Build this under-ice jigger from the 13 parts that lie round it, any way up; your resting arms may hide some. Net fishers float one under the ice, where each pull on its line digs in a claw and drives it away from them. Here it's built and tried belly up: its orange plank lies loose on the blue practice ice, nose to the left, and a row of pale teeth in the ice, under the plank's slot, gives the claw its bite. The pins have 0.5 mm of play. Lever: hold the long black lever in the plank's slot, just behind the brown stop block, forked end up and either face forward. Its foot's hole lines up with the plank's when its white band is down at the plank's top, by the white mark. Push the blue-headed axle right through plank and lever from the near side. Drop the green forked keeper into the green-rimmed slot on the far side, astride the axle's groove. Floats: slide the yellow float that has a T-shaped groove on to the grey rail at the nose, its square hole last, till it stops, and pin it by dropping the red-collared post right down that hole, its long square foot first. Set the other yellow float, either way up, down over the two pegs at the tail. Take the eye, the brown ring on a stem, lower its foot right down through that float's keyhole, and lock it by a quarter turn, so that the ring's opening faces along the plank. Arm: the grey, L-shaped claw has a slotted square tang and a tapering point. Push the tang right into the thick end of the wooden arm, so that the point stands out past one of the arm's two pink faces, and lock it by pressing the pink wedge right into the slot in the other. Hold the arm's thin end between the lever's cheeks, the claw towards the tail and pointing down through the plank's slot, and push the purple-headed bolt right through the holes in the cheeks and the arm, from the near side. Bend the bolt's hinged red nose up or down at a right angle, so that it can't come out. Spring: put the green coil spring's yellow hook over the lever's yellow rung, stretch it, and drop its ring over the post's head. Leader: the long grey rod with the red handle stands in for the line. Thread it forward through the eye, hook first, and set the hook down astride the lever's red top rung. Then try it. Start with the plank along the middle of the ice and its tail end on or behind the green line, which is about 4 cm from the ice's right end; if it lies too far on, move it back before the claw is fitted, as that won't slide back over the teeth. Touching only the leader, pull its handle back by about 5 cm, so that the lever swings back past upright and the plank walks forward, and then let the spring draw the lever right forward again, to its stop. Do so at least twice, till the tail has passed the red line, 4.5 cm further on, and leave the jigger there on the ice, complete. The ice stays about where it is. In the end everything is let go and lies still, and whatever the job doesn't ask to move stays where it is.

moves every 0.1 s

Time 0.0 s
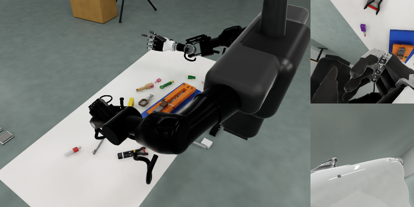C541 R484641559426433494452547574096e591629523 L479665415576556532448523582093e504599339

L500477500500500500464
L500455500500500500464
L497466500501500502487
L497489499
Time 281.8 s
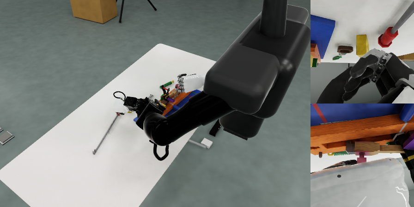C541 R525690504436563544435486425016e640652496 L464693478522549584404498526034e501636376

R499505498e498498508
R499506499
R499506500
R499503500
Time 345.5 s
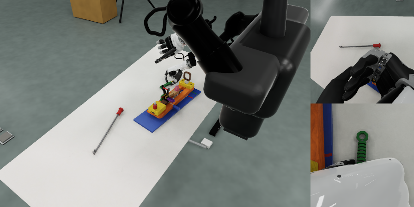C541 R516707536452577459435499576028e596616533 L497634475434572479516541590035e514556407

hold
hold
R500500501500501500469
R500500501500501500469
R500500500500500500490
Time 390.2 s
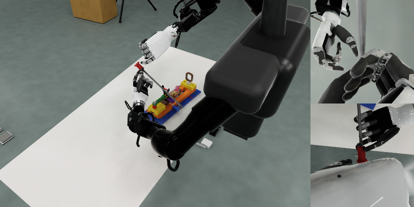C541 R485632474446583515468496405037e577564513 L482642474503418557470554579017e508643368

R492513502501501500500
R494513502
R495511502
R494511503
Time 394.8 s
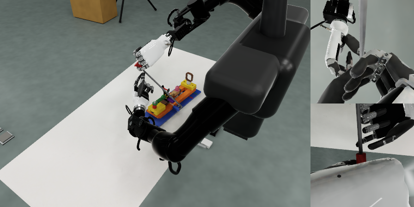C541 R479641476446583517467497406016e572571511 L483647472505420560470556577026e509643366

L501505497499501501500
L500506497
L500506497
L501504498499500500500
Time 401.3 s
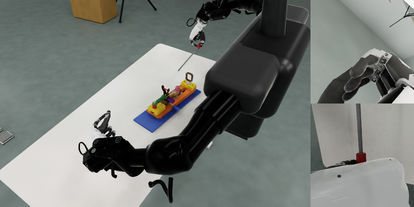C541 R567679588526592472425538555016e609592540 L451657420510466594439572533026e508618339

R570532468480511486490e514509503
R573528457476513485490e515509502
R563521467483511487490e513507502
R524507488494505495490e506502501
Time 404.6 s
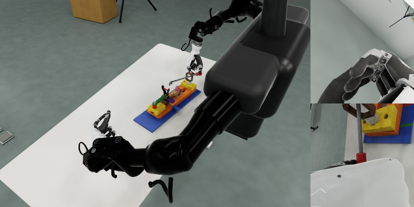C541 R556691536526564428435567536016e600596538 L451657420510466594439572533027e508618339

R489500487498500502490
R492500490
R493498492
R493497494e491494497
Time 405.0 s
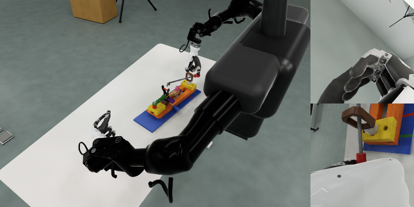C541 R553691532525563427434567535016e599596537 L451657420510466594439572533027e508618339

R493496495500500499490e491493497
R495496496
R495496495501499499490
R495496495
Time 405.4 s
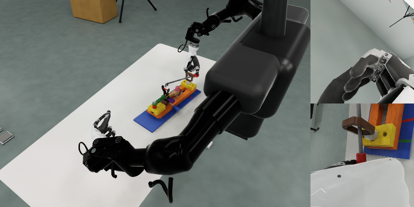C541 R551690530527564428435568535016e596595536 L451657420510466594439572533027e508618339

R496497495
R498499498
hold
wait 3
R500498501503501499490
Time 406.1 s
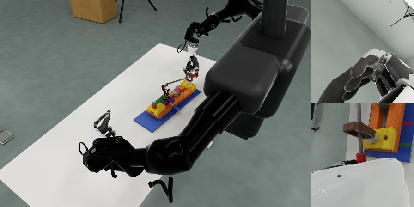C541 R551690530527564428436568536016e596594536 L451657420510466594439572533027e508618339

R501497502505501498490
R501497502504500497490
R502497503504500497490
R502498502505500496490
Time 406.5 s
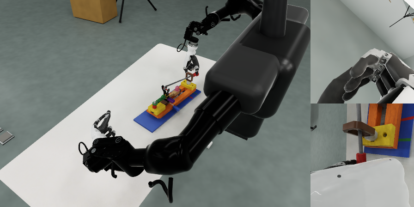C541 R551688531530567432439568541016e595592536 L451657420510466594439572533027e508618339

R502498502505500495490
R501499500503499497490
Re496495498
hold
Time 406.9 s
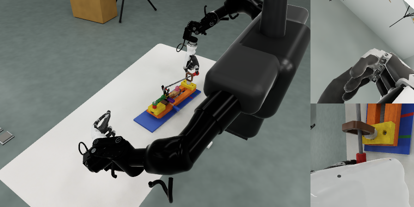C541 R552688531532569435441568543016e593591535 L451657420510466594439572533027e508618339

hold
hold
hold
R504502503500500501490
R508504507500500502490
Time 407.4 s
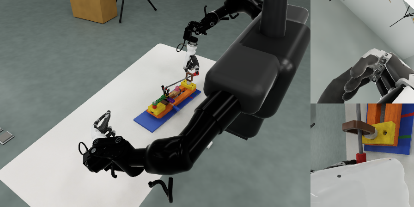C541 R552688531532569435440567542016e594591535 L451657420510466594439572533027e508618339

R510505510
R510504511
R510504511
R511504513502501499490
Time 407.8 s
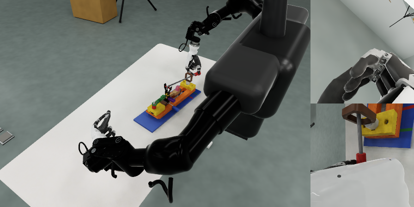C541 R555690534531569434439567542016e596591536 L451657420510466594439572533027e508618339

R511503513503501498490
R510501512503500498490
R509501511503500498490
R508499509503501497490
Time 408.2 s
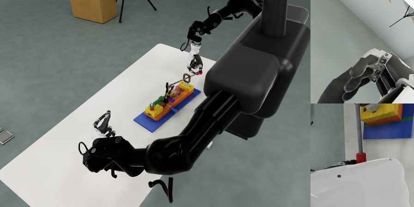C541 R558690537532570436440567544016e597591536 L451657420510466594439572533027e508618339

R507498509503501497490e495494498
R507498508503500497490e495493497
R505498507503500497490
R503499504
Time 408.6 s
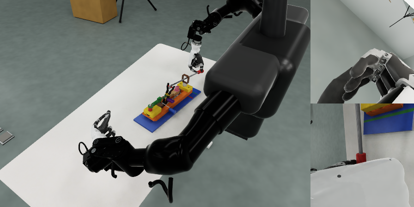C541 R559689539534571438443568546016e595589536 L451657420510466594439572533027e508618339

R503500504
R502500504
R502500503
R502500503
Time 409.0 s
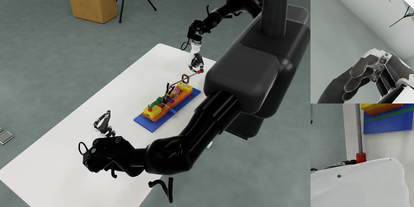C541 R559689539534571438443568546016e595589536 L451657420510466594439572533027e508618339

R503500503
R502500502
R501500502
hold
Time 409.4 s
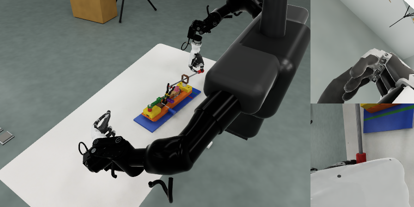C541 R560689539535571439443568547016e595589535 L451657420510466594439572533027e508618339

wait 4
R494501496499499501490
R487503492497498502490
R483503487497498502490
R483503485497498502490
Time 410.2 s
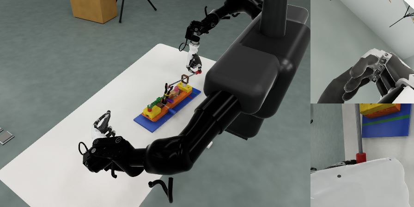C541 R556690537534570438441568544016e593590535 L451657420510466594439572533027e508618339

R484501483497498501490
R485499482
R485498482
R487497484
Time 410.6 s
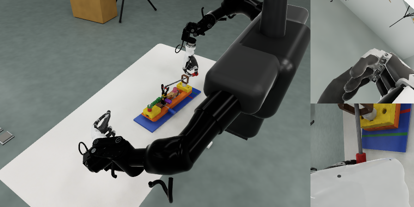C541 R550690532535570437441568543016e589591533 L451657420510466594439572533027e508618339

R491498487500500500490
R492498489e491494494
R492498490501499500490e490494493
R492498491
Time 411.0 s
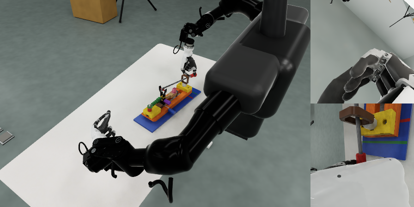C541 R548689529535570438441568544016e586589531 L451657420510466594439572533027e508618339

R493498492
R494498492500500500490
R493498491
R494499492500500499490
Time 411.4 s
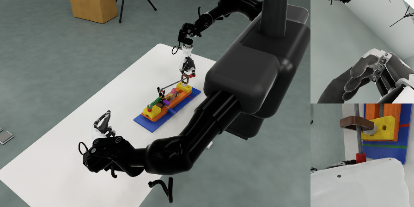C541 R546688527536570439442568545016e585589530 L451657420510466594439572533027e508618339

R496499494
R497499497
R498500497
R498500497
R498500497
R499500498
R499500498
hold
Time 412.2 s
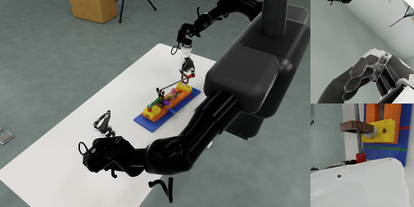C541 R545688526536570439442569545016e584589529 L451657420510466594439572533027e508618339

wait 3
R504502501500498500490
R508503503499497500490
R510504506
R511505510
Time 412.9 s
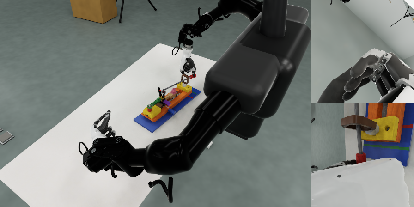C541 R548689527538570439441569542016e585589530 L451657420510466594439572533027e508618339

R511504511
R510504512
R509503512502500499490
R509502511503500498490
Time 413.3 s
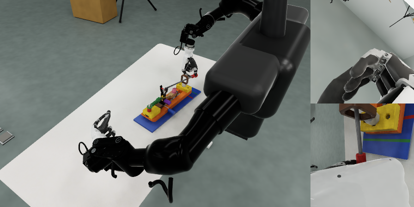C541 R550690530538570439441569542016e586590531 L451657420510466594439572533027e508618339

R509501510503500498490
R508500509503500497490
R508499510503500497490e496495497
R508498510504500497490e496494497
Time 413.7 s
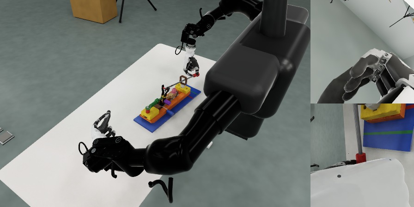C541 R553690532540570441443569544016e586589531 L451657420510466594439572533027e508618339

R505498508504500498490
R503500504
R503501504
R503500504
R503500504
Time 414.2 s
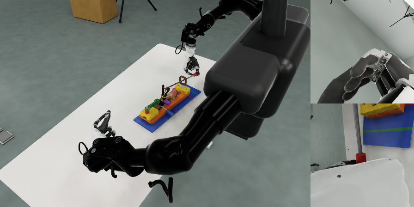C541 R553690533540571442443569545016e586588531 L451657420510466594439572533027e508618339

R503500504
R502500503
R501500502
hold
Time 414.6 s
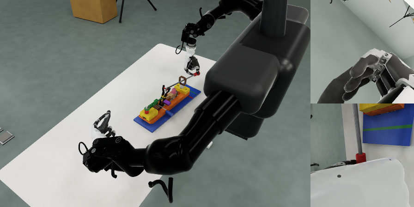C541 R554690533540571443444569546016e586588530 L451657420510466594439572533027e508618339

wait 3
R495501494499500500490
R490501489498499501490
R487501484498499502490
R486501482
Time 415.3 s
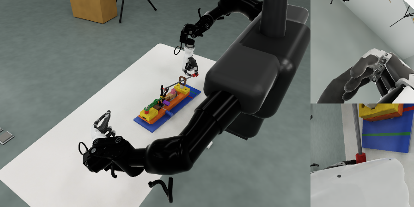C541 R551690530540571442443569545016e584589529 L451657420510466594439572533027e508618339

R485499482
R486498483
R490498488
R492498490499499499490
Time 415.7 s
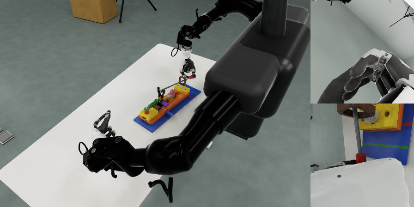C541 R547690526540571442443569545016e581589527 L451657420510466594439572533027e508618339

R492498490
R491498490500500500490
R494498492e492496493
R494498492501499500490e492496492
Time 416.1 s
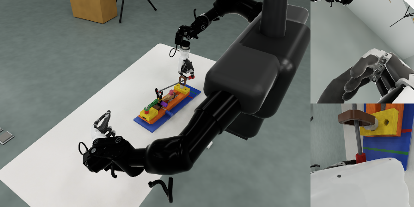C541 R545689524541571443444569546016e579588525 L451657420510466594439572533027e508618339

R494498492
R494499491500499499490
R495499492
R496500494
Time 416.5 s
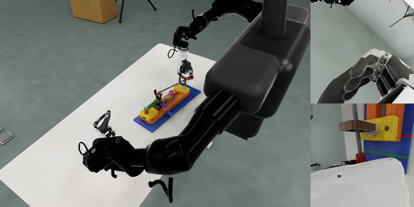C541 R543688522542571444445569546016e577588524 L451657420510466594439572533027e508618339

R498500496
R499500497
R499500497
R499500497
R498500497
R499500497
R499500497
R499500498
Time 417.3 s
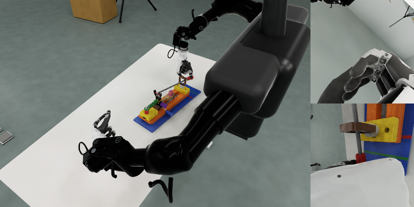C541 R543688521542571444444570546016e577588523 L451657420510466594439572533027e508618339

hold
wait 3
R503502503
R507503507500499501490
R509504511
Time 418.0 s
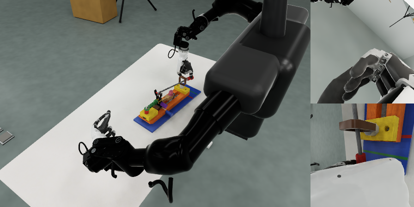C541 R544689522542571444443569545016e578588524 L451657420510466594439572533027e508618339

R511504512
R511504512
R511504512501500498490
R508503508
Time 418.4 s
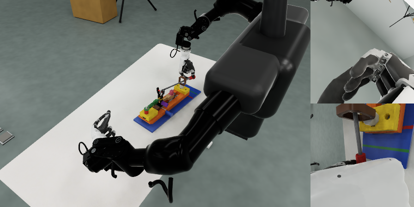C541 R546690525542571443443569544016e579589526 L451657420510466594439572533027e508618339

R508501510502500498490
R509500510503500498490
R509500511503500497490
R506500508503500498490e497497497
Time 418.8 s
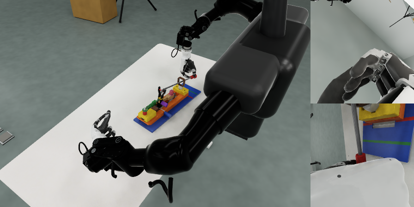C541 R549690527543571444445570545016e580588526 L451657420510466594439572533028e508618339

R505499508503499498490e496496496
R506498507504499497490
R507498508504500497490
R507498508503500497490
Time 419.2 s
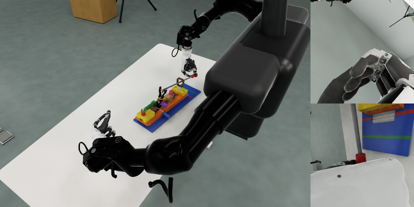C541 R550690529545571447446570548016e579587525 L451657420510466594439572533028e508618339

R505499506502500498490
R503499505
R502499504
R502500504
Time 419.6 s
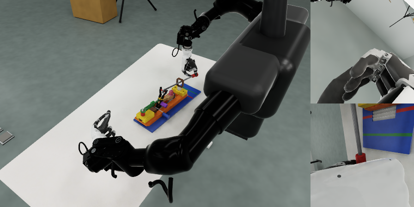C541 R550690530546571447447570548016e579587525 L451657420510466594439572533028e508618339

R502500504
R502500504
R501500503
R501500502
hold
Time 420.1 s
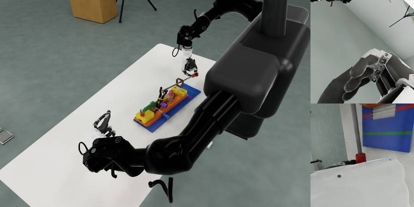C541 R551690530546571448447570548016e579587525 L451657420510466594439572533028e508618339

hold
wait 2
R495501495499499501490
R490502490498498502490
R486503486497498503490
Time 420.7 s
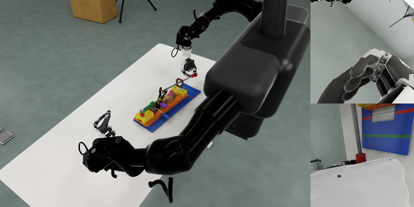C541 R549690529546572448446569547016e578587524 L451657420510466594439572533028e508618339

R486503484497498503490
R486501483
R486499482
R486498484
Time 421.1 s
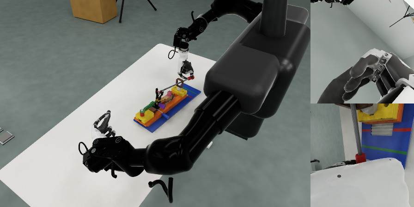C541 R544690523545572447444569546016e575588522 L451657420510466594439572533028e508618339

R488497486500500500490
R491498489
R493498490500500499490
R494498491
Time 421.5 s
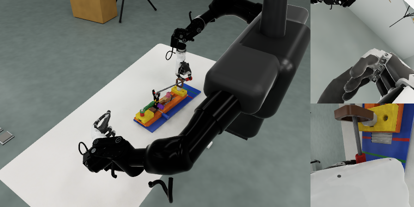C541 R541689520546572448445569547016e573589520 L451657420510466594439572533028e508618339

R493498491
R495499494
R495499493500499499490
R495498492
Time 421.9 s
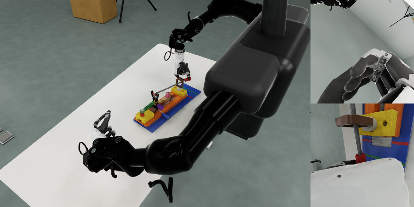C541 R539689519547572448445569547016e572589518 L451657420510466594439572533028e508618339

R494498491
R495499493500500500490
R497500494
R498500496
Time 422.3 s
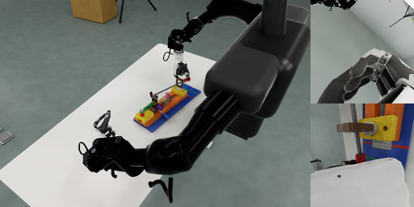C541 R538688517547572449446569547016e571589517 L451657420510466594439572533028e508618339

R498500497
R498500497
R499500497
R499500497
R500500497
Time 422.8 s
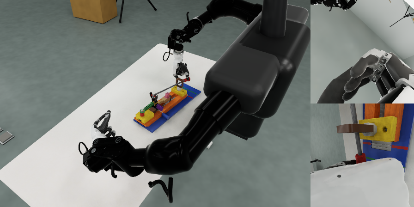C541 R538688517547572449445569547016e570589517 L451657420510466594439572533028e508618339

hold
hold
hold
hold
R499502500
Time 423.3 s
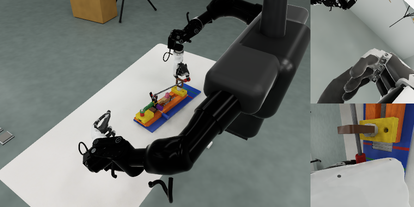C541 R538689517547572449445569547016e570589517 L451657420510466594439572533028e508618339

R498504500499500501490
R498506500498499502490
R498507500
R498506500498500501490
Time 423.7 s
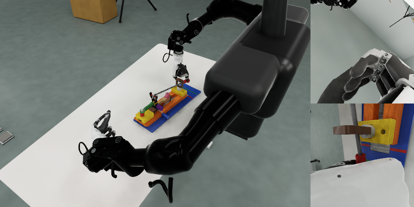C541 R537691517546572448444569545016e571591517 L451657420510466594439572533028e508618339

R498506500498499501490
R500504500
R501502499
hold
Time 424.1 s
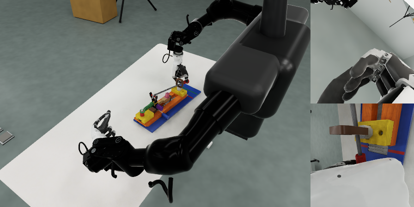C541 R537692517546571447443569544016e571592518 L451657420510466594439572533028e508618339

hold
R501501500500500500527
R501501500500500500527
R500500500500500500515
R500500500501500500505
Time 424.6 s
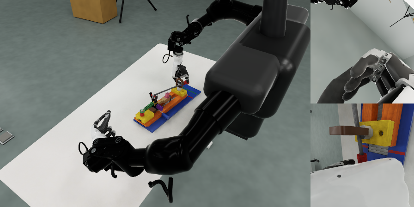C541 R537692517546571447443569544030e571592518 L451657420510466594439572533028e508618339

hold
hold
hold
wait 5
R496495508501500501500
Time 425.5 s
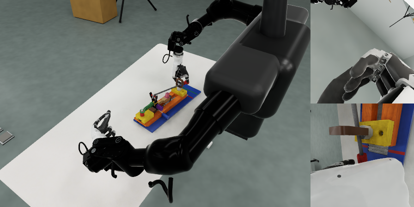C541 R537692517546572448443569544030e571592518 L451657420510466594439572533028e508618339

R492489515502500503500
R490486520503500504500
R490487520503500503500
R490487520502499503500
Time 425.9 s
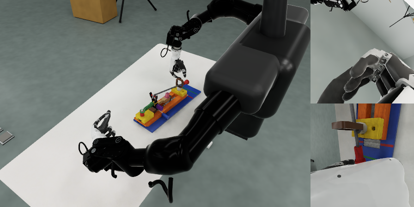C541 R533687524543576450439565546030e571590518 L451657420510466594439572533028e508618339

R490487520502499503500
R495492513
R499497505
hold
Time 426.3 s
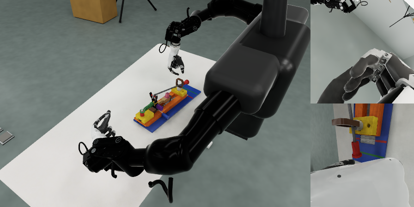C541 R531684527541577452437563547030e572590518 L451657420510466594439572533028e508618339

hold
hold
hold
hold
